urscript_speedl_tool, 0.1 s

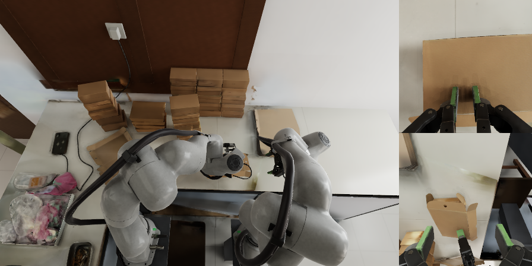R 376 1058 437, -38 92 7, -3 6 -100, 91. L 159 1156 466, -1 94 34, 100 0 4, 26. Camera 1235, 2 86 51, 100 -2 0

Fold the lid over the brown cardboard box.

speedl(in_tool([0.000, 0.000, 0.000, 0.00, 0.00, 0.00]), a=5) # right
rq_move(0) # right
speedl(in_tool([-0.006, -0.002, 0.012, -0.01, -0.08, 0.00]), a=5) # left
rq_move(181) # left
